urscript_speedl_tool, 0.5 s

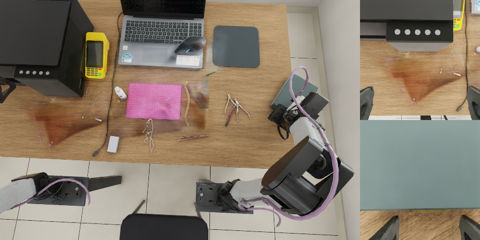R 400 780 192, 22 92 31, 81 0 -59, 55. L -486 496 208, 4 88 47, 100 -3 -4, 90. Camera 808, 0 97 23, 100 0 0

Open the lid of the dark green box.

speedl(in_tool([0.004, 0.000, 0.008, 0.00, 0.00, 0.00]), a=5) # right
rq_move(101) # right
speedl(in_tool([0.000, 0.000, 0.000, 0.00, 0.00, 0.00]), a=5) # left
rq_move(0) # left
